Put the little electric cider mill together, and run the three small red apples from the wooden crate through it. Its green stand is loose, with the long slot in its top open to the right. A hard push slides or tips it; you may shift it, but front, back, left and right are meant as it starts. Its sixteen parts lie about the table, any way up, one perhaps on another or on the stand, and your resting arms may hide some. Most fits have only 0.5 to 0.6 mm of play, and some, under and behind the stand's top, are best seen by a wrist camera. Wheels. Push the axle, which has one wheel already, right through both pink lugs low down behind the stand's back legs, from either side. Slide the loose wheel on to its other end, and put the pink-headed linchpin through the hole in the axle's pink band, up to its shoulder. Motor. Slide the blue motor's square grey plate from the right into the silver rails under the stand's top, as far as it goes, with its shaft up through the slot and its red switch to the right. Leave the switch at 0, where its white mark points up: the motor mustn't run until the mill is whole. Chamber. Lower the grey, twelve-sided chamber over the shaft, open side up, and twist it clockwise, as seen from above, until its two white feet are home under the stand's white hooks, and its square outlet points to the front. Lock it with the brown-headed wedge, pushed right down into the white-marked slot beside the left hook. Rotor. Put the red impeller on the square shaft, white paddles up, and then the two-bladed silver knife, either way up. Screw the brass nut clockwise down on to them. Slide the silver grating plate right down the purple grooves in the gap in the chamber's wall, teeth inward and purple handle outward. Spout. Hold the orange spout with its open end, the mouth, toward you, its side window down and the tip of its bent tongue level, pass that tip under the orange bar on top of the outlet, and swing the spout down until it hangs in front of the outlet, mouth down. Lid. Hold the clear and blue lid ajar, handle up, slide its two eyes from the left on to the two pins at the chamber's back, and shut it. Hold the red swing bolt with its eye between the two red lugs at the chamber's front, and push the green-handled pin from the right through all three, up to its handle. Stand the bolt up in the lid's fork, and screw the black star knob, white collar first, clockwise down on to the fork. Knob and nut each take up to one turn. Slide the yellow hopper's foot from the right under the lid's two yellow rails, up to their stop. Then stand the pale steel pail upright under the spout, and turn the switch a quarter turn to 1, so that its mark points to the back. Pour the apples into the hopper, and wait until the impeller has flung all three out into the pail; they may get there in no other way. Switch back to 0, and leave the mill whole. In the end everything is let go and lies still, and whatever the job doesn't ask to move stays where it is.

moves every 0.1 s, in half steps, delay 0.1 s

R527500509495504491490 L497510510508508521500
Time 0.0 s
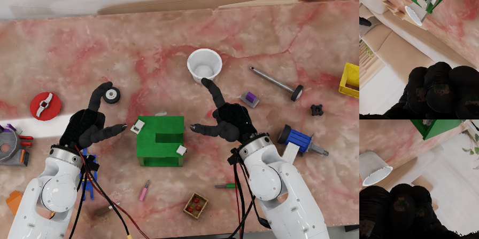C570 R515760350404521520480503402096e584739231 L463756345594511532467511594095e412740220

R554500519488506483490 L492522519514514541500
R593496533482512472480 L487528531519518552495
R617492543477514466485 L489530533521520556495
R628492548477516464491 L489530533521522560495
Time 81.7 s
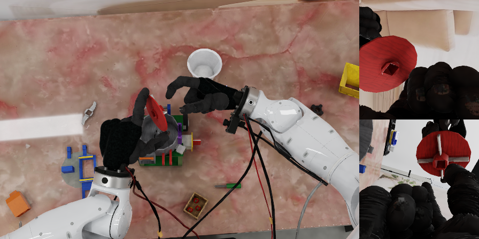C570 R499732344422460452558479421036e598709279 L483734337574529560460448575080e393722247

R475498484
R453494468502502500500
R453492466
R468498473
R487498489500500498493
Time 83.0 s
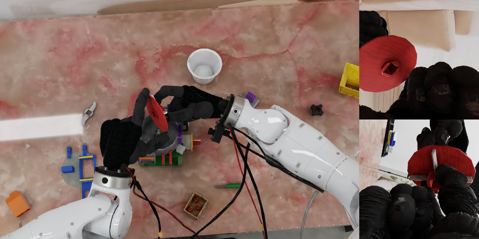C570 R490730339421460453558479421021e598709278 L484734337575529560460448575080e393722247

R502498500500500500504
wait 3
L498500500500500502514
hold
hold
L502500498502500500492
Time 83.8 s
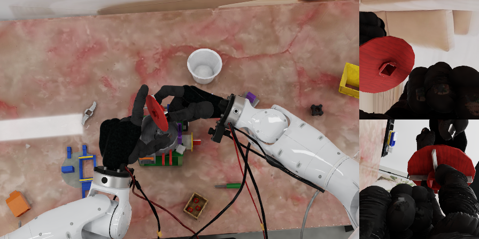C570 R490730339421460453558479421021e598709278 L483734338574530560460448575090e392722247

L502500498502500500491
L502500498500500500495
hold
hold
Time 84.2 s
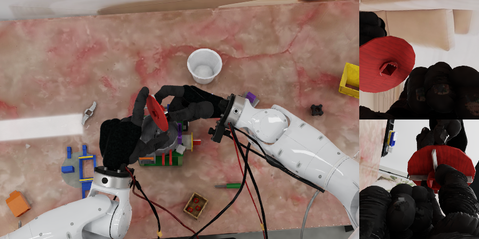C570 R490730339421460453558479421021e598709278 L483734337574530560460447575082e393722247

hold
L498508504500500500510
L493518509500500500510
L486506497500500500505
L482488482
L473468465
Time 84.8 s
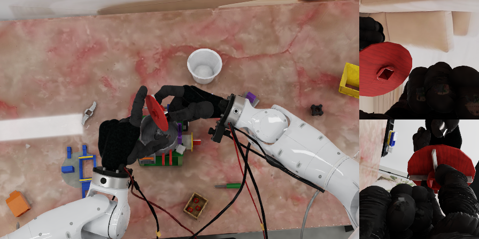C570 R490730339421460453558479421021e598709278 L482736337574530560460447575089e392721246

L466460457
L469466461
L477474470e477484466
L487486485e490496475
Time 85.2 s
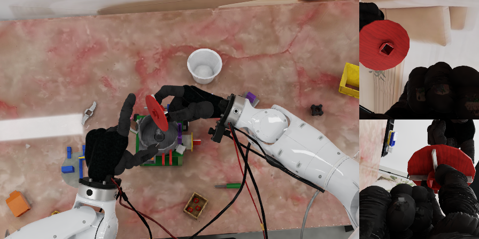C570 R490730339421460453558479421021e598709278 L476729330574530560460447575089e386717241

L494496495
hold
hold
hold
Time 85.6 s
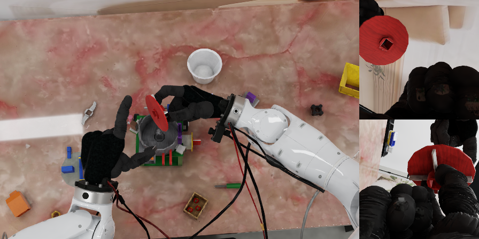C570 R490730339421460453558479421021e598709279 L475728328574530560460448575089e384716238

R498512500518496484500 L487520513493500507500
R496524500533492469500 L474540524485500515500
R499526508542490462500 L454566540476496524489
R499528508544488458500 L441582549469496529489
R499528508546488456500 L435590556467496533487
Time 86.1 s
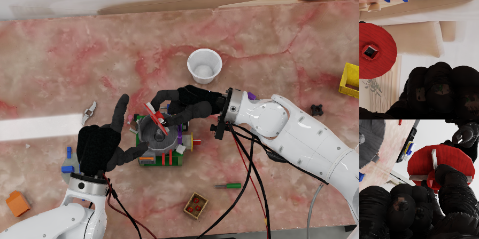C570 R490736338419491441559485421021e598705281 L470739334569546555465454582082e382712240

R497524506548488458500 L432590558467496535493
R495524506546488458500 L434588560469496535489e503492528
R496526504546488458500 L434588560469496535493e511498533
R494524501546486458500 L436588560467494533489
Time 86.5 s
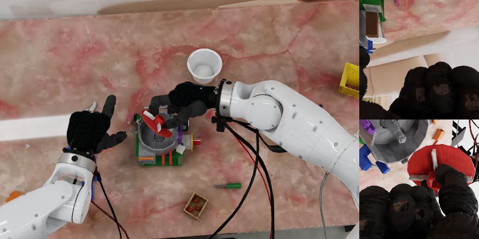C570 R490744339429537439562491422021e598700284 L457758344553574541473469591065e382708245

R494526499546486458500 L436586562467496533493
R492526497546486458500e493490511 L438588563467496533489
R489526493546486458500e487494513 L436588562469496535493
R487526493546486460500 L443580557471496531491
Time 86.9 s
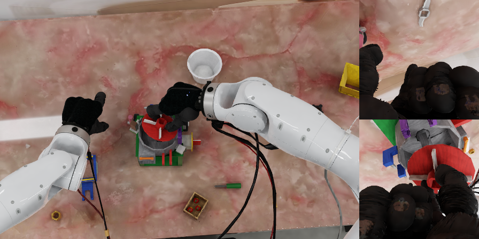C570 R490751339453575453567496426021e597696287 L444778355532592521476486596050e387708255

R487528493544484458500 L449572552473496528495
R487524493535486465500 L462552541482498520495
R487518493531488473500 L473536530487498515500
R491510493515494485500 L485518515493498507500
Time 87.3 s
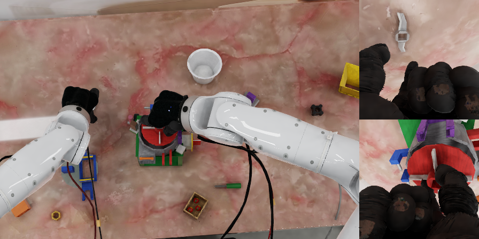C570 R489757339480595475573498431020e594695290 L435791363516599505476499597040e395709266

R493500493 L495504508
R496496500
hold
hold
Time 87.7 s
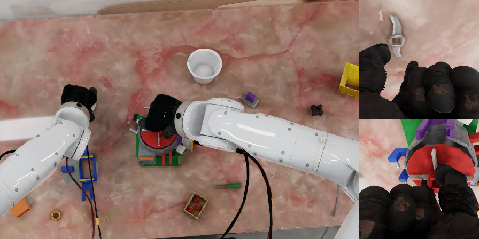C570 R488758339484596479574497433020e593694291 L434792364513599503475500597040e397710268

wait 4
R502506502
R502510502
R502514502
R500514500
R500516498
R500518498
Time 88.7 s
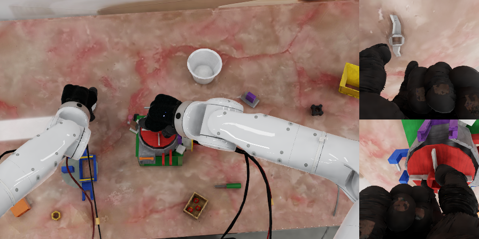C570 R488759339484597479574498432020e592695291 L434792364513599503475500597040e397710268

R502514498
R502516498
R502516498
R500516498
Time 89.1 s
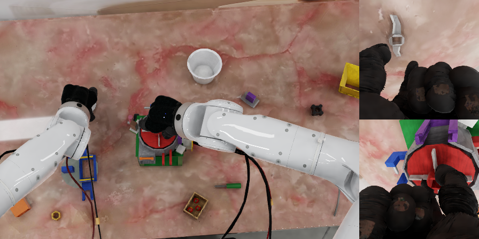C570 R488761339484597479574498433020e592695291 L434792364513599503475500597040e397710268

R500514498
R500516498
R500520500
R500518500
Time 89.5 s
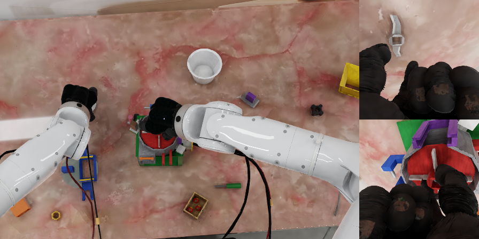C570 R488763339484597479574498433020e592696291 L434792364513599503475500597040e397710268

R500516498
R500516498
R502516498
R502516498
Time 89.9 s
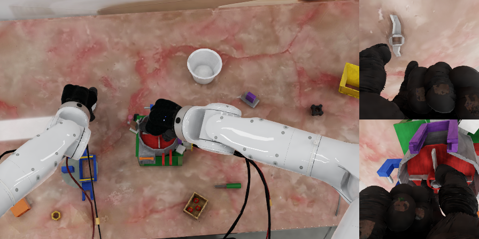C570 R488766339484597479574497433020e591697291 L434792364513599503475500597040e397710268

R500518498
R500516498
R500514498
R500514498
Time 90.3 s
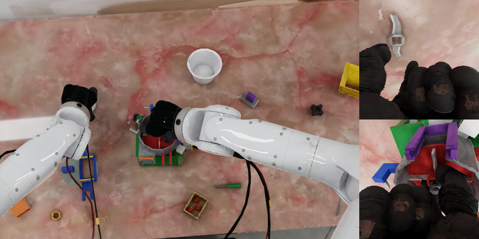C570 R488768339484597479574497433020e591698291 L434792364513599503475500597040e397710268

R500512498
R502508498
R500504498
hold
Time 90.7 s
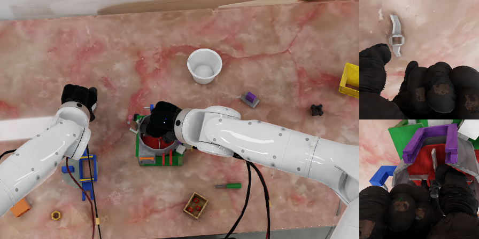C570 R488770339484597479574497433020e590699291 L434792364513599503475500597040e397710268

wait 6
L498526502
L494554501502502500500
L492560495
L493548491
L500524498498500500491
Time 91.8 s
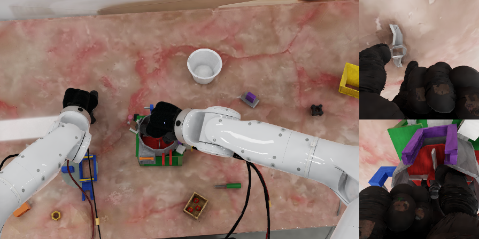C570 R488770339484596479574497432020e590699291 L433800365513599505476499597040e400713268

L506512499498500500491
L506506501500500500494
L506504499
L502504498500498500484
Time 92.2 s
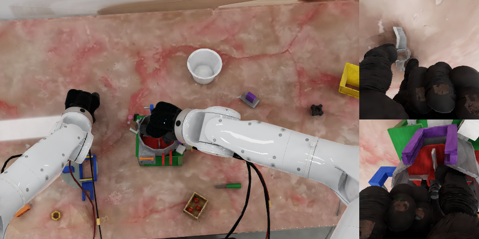C570 R488770339484597479574497432020e590699291 L434802365513599504477499597029e402714269

L502504498500498500485
L500504498500500500494
L500504496498500500494
L498504496498500500494
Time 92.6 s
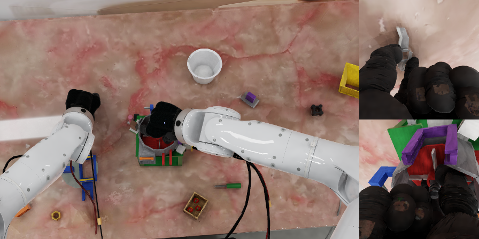C570 R488770339484597479574497432020e590699291 L435802366513599505476498597021e401714269

L498476496498500500504
L498450498
L500436504
L501440506
L502466504
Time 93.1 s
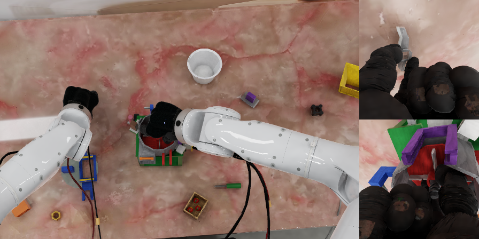C570 R488770339484597479574497432020e590699291 L434795365513599503476500597020e398711268

L500484504
L498496502
hold
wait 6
R500500500498502502514
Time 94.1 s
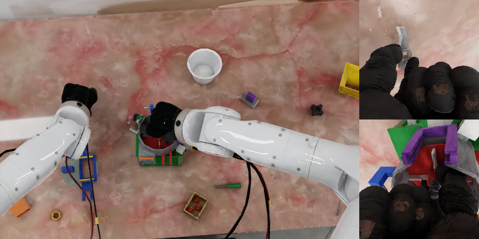C570 R488770339484597479574497432020e590699291 L434792365513599504476500597020e397709268

R500500500498502502508
hold
R502496504
R502498504
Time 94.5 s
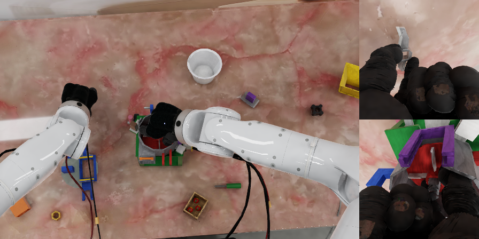C570 R488770338484596478573497432025e590699291 L434792365513599504476500597020e396709268

R500498504
R503496506502500500507 L511472495500504500500
R505496507500500500507 L521442490500510500500
R505488507500500500507 L536404485502518500500
R505478507 L544384480502522500500
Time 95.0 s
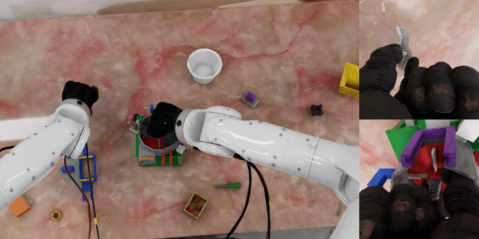C570 R488770339484596478574497432030e591699291 L437784363513599503481500598020e394706267

R505456507 L548378480502524500500
R504440504 L550382481500524500500
R519444508502506500500 L559404475502530500500
R537458507502512500500 L569426470502536498500
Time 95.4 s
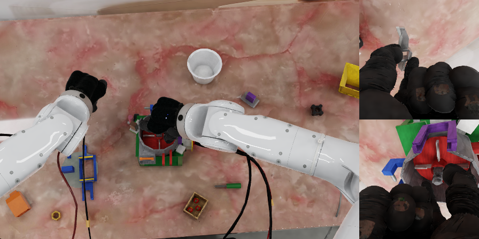C570 R489762339483596478573497432032e593696290 L446762359513599501497500600020e388697266

R575466511502524500500 L588460456500544500500
R603464514502534500500 L601478449500550500500e507506507
R615464515500536498500 L616496442498558500500e515514513
R612466510500534498500 L620508441498560500500
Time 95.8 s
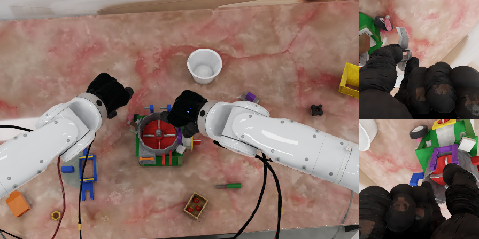C570 R504755341480596481560497420032e603692283 L464754350512599497530499595020e387694267

R583472510502526500500e545488448 L609522446498554500500
R562480508502518500500e530494461 L597536449498548500500
R530492501500508500500 L570534464498534500500
R512500499 L547528474498522502500
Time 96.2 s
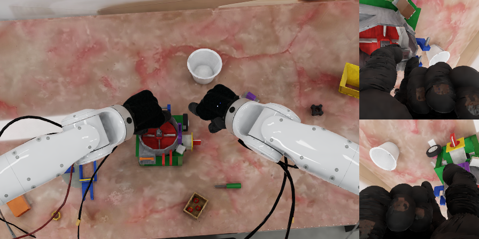C570 R519750343477596486547498412032e611689274 L485757341511599493562499579020e392697271

L521516488500510502500
L509508495
L502504498
L502504498
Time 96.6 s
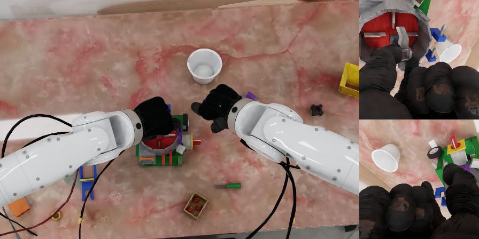C570 R520750343477596486546498411032e612689273 L489760339509599492567500574020e394698273

L502504498
L500504498
L500504498
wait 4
L498504496
L497508494500502498500
L496512496
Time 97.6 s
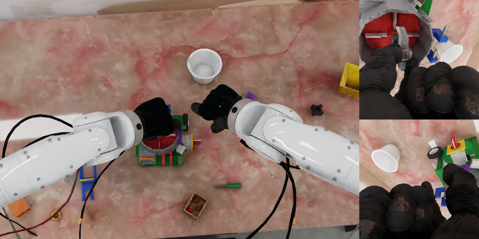C570 R520750343477596485546498411032e612689273 L489760338510599492567500574020e395698273

L496512498
L498512500
L498514500
L498518500
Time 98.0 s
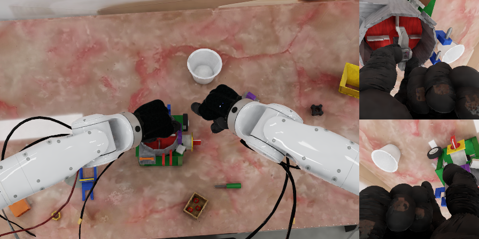C570 R520750343477596485546498411032e612689273 L489762338510599492568499573020e394699272

L500500500
L500500500500500500500
hold
hold
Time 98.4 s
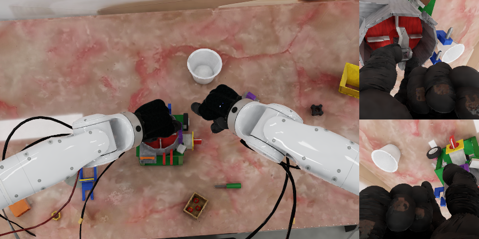C570 R520750343477596485546498411032e612689273 L489762338511599492568498573020e394699272

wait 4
L498502500
hold
L496500500
hold
L498502500
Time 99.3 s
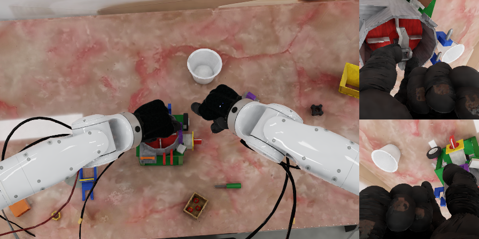C570 R520750343477596485546498411032e612689273 L489762338511599492568498573020e394699272

L500506500
L500508502
L500508502
L500504500
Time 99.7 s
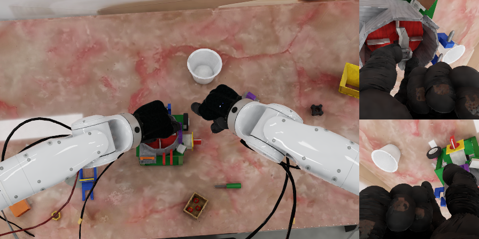C570 R520750343477596485546498411032e612689273 L489764338511599492568498573020e394699272

L502504500
hold
L502504500
L500504502
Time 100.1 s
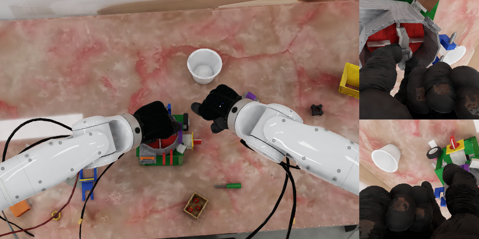C570 R520750343477596485546498411032e612689273 L489765338511599492568498573020e394700272

L500506500
L500500500
L500500500
hold
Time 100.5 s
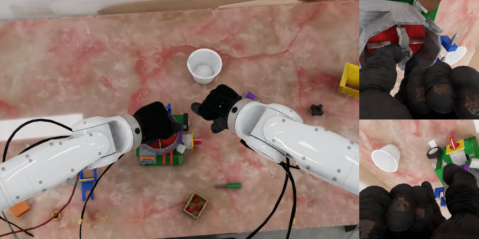C570 R520750343477596485546498411032e612689273 L489765338511599492568498573020e395700272

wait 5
L500502500499500494500
L502504502495500489500
L500508502497500492500
L500508502
L500508500
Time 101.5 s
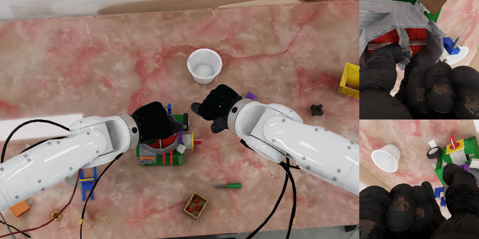C570 R520750343477596485546498411032e612689273 L489766338515598491568496573020e394701271

L500506500
hold
hold
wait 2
L500502500500500500514
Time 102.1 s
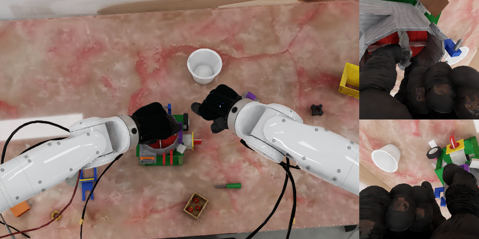C570 R520750343477596485546498411032e612689273 L489767338516598491568496573020e394701271

L500502500498500500508
hold
hold
hold
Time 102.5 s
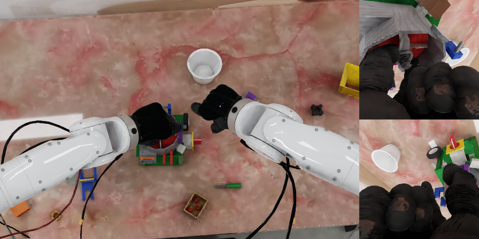C570 R520750343477596485546498411032e612689273 L489768338516598490568496573025e394701271

hold
L498496504500500500508
L495496506500500500508
L495484508502498500506
L495470506
L494446503
